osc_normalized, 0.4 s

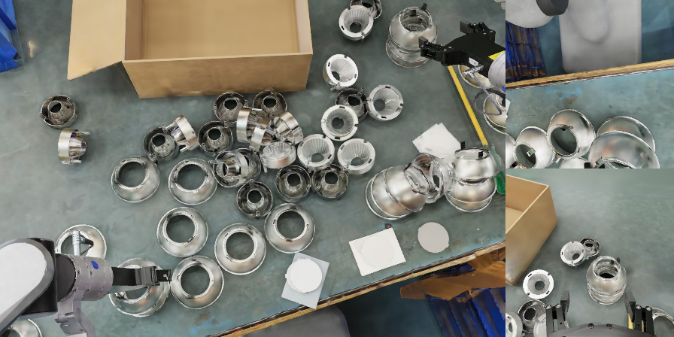R 567 -353 181, 80 17 -58, 23 -97 2, 69. L 270 183 76, 0 -35 -94, 0 94 -35, 9. Camera 174 32 874, 30 -5 -95, -16 -99 0

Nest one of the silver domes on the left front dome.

[0.000, 0.000, 0.000, 0.000, 0.000, 0.000, -1.00, -0.009, -0.001, -0.061, 0.000, 0.003, -0.002, 1.00]
